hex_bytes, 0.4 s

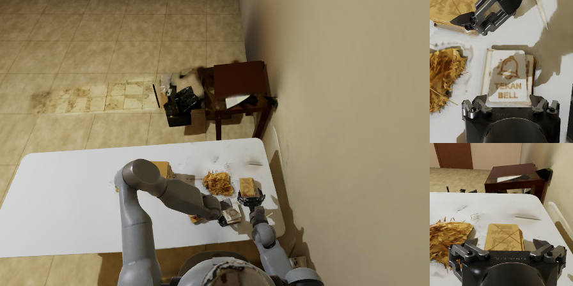R 198 1194 373, -8 50 86, 100 0 9, 101. L 62 1244 241, 26 96 8, 30 0 -95, 82. Camera 1274, 1 88 48, 100 -1 0

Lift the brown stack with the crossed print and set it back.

80080080080080080000C8387FA78580080080026A
